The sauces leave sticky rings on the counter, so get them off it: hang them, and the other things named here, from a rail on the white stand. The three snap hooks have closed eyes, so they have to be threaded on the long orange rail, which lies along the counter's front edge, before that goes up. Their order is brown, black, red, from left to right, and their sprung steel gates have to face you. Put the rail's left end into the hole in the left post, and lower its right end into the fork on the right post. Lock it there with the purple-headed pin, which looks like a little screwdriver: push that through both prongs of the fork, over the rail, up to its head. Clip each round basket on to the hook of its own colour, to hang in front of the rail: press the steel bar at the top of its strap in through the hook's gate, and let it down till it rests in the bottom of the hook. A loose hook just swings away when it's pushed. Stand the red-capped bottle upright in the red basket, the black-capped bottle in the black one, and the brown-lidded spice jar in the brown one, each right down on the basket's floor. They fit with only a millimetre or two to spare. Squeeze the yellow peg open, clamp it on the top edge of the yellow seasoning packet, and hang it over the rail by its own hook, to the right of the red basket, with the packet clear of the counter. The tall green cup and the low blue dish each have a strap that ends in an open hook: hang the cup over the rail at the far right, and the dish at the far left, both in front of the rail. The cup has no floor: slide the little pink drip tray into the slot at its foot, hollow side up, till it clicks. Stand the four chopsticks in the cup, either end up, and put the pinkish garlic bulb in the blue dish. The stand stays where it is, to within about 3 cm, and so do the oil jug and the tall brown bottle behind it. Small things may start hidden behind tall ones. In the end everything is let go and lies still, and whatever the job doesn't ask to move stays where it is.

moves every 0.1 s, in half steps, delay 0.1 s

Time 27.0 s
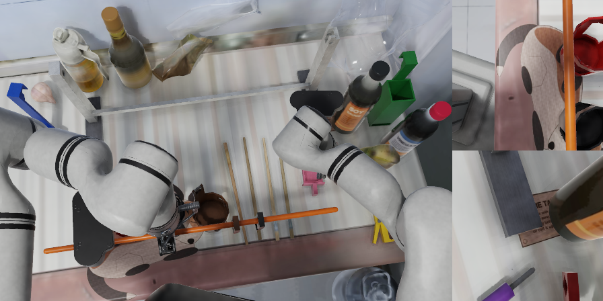C572 R563721317538591515592464485010e565628267 L476684272495600496486504599010e435618293

R484432500492468503492
R469430497484438504492
R463450494483426507492
R471468492483426507492
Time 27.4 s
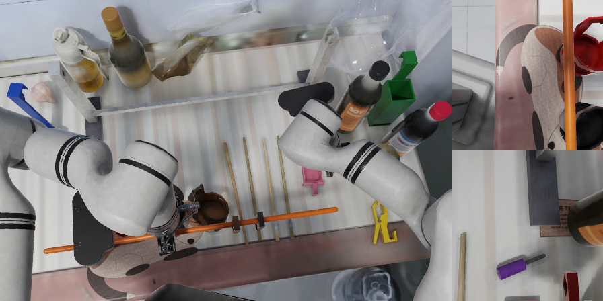C572 R556709316527594519589468532010e572622266 L476684272495600496486504599010e435618293

R478482487483424509492e548496483
R484484486483424509492e550502480
R499484482483424507492
R501480480485424506492
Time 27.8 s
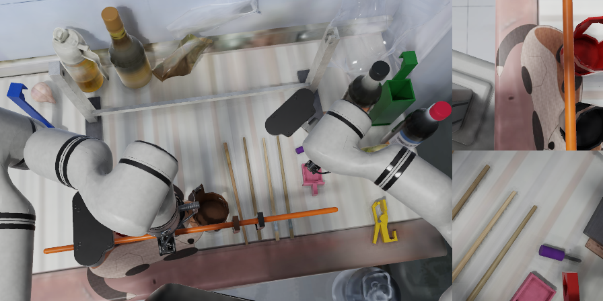C572 R553705313511598517555479581010e581619262 L476684272495600496486504599010e435618293

R507478479487424506492
R511478478487424506492
R515476476487424506492
R516476473486424504492
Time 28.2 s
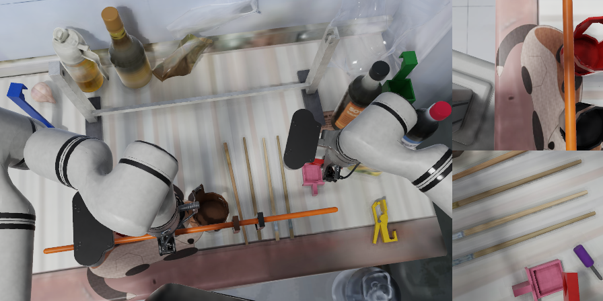C572 R554701309500599512506488599010e586617259 L476684272495600496486504599010e435618293

R516476473486424504492
R514476472486422504492
R516474471486422504492e500504500
R516472469486422504492e493502505
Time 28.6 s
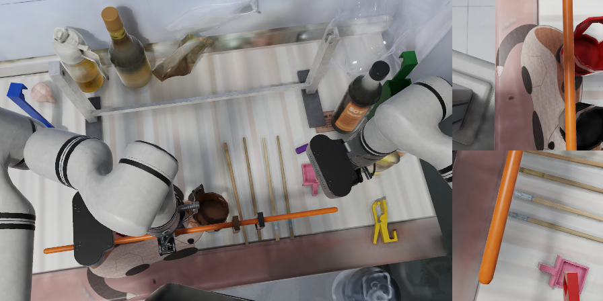C572 R557696303494600500448497585010e588616258 L476684272495600496486504599010e435618293

R515474467486420504492
R516472469488420504492
R516470471488420504492
R520468469488420502492
